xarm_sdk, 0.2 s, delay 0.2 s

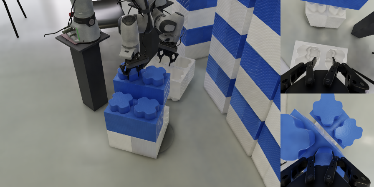R 328 -275 417, -2 2 -100, -35 -94 -1, 55. L 259 97 271, -8 -28 -96, -91 -38 19, 63. Camera 1208 -1091 1353, -53 52 -67, 72 69 -4
right.set_servo_cartesian([327.5, -274.7, 417.3, -179.4, 1.2, -20.2])
right.set_gripper_position(525)
left.set_servo_cartesian([258.8, 96.7, 271.4, 168.9, -12.9, -64.9])
left.set_gripper_position(610)

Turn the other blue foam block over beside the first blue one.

right.set_servo_cartesian([339.0, -284.0, 392.8, -179.9, 0.5, -20.8])
right.set_gripper_position(140)
left.set_servo_cartesian([255.8, 99.8, 259.7, 176.0, -9.9, -71.7])
left.set_gripper_position(612)
